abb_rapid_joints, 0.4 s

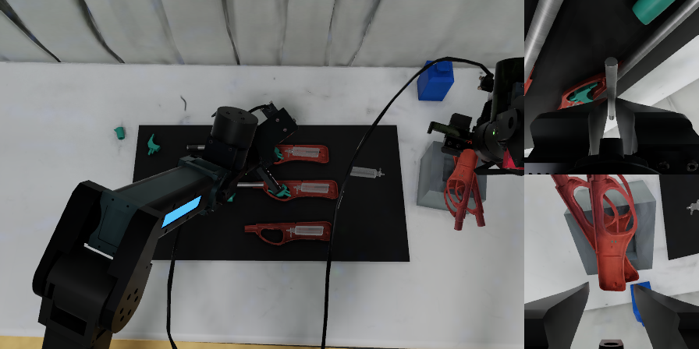R joints -5 120 91 -41 4 11, 474 -307 137, 32 -11 -94, 30 95 0, 46. L joints -22 140 84 10 5 32, 526 25 30, 60 -34 -72, 72 63 31, 7. Camera 140 -6 853, 36 4 -93, 4 -100 -2
T_ROB_R: MoveAbsJ [-5.2,119.8,91.1,-41.4,4.2,11.5], vmax, fine, tool0;
T_ROB_R: g_MoveTo 46.0;
T_ROB_L: MoveAbsJ [-22.0,140.1,83.5,10.3,5.0,31.8], vmax, fine, tool0;
T_ROB_L: g_MoveTo 7.3;

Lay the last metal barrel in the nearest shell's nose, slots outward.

T_ROB_R: g_MoveTo 46.9;
T_ROB_L: MoveAbsJ [-32.6,133.3,73.4,13.6,-27.7,-11.4], vmax, fine, tool0;
T_ROB_L: g_MoveTo 0.0;
